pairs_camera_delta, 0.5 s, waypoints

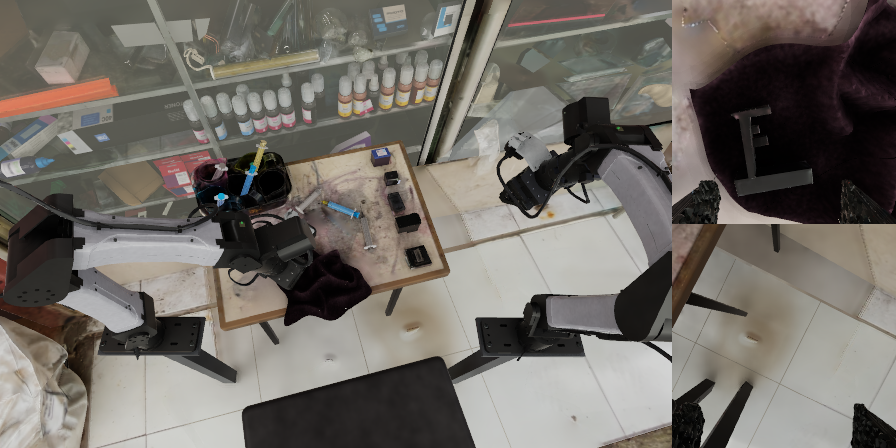R 376 -73 808, -23 18 96, 78 -56 29, 69. L -102 89 833, 19 20 96, 81 52 -27, 57. Camera 837, -1 -48 -88

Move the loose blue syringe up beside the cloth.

R: grip=-1 | L: position x=+39 y=-82 z=+13 rotation rx=+2.6 ry=+24.4 rz=+41.3 grip=+1
